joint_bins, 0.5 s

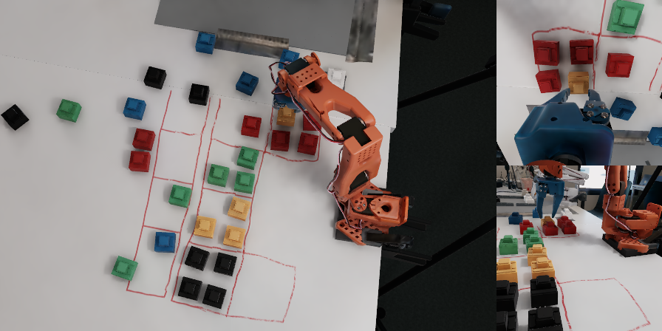R joints 50 11 9 72 53, 137 -163 39, -2 -2 -100, 100 0 -2, 26. Camera 150 212 896, 4 -29 -96, -99 -15 0

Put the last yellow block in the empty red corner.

125 127 130 125 127 4
